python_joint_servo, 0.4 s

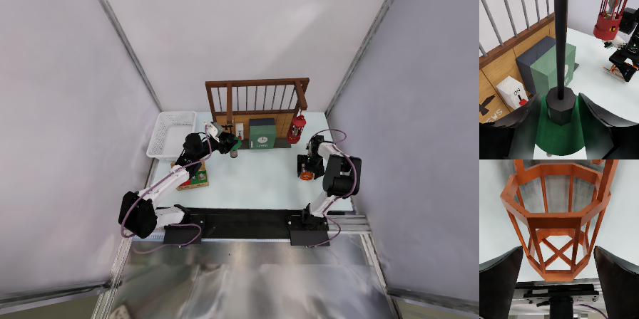R joints -9 98 59 -50 0 0, 252 -343 39, 2 0 -100, -16 -99 0, 84. L joints -27 69 45 23 26 1, 321 60 299, 60 -80 0, -80 -60 0, 45. Camera -180 7 961, 50 2 -86, 1 -100 -2
right.servo_j([-0.153, 1.710, 1.024, -0.865, 0.002, -0.001])
right.gripper.move(0.084)
left.servo_j([-0.479, 1.208, 0.792, 0.406, 0.462, 0.010])
left.gripper.move(0.045)

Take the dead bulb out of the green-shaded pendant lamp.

right.servo_j([-0.211, 1.406, 0.977, -1.024, -0.094, -0.144])
left.servo_j([-0.593, 1.159, 0.761, 0.399, 0.174, 0.006])
left.gripper.move(0.046)
